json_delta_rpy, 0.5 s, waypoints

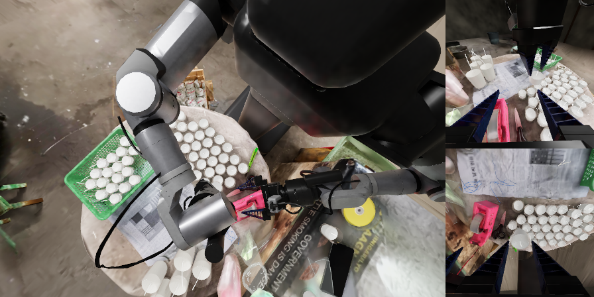R 365 37 226, -1 0 -100, -3 -100 1, 50. L 329 133 232, 77 -59 -26, -61 -79 0, 84. Camera 277 -3 869, -7 -6 -100, -65 76 0

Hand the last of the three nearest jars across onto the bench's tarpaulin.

{"right": {"position": {"x": 5.9, "y": 8.8, "z": 0.6}, "rotation": {"roll": 0.0, "pitch": -0.4, "yaw": -0.2}, "grip": 0.07}, "left": {"position": {"x": 13.4, "y": -63.0, "z": -16.1}, "rotation": {"roll": -0.1, "pitch": 0.0, "yaw": -7.5}}}
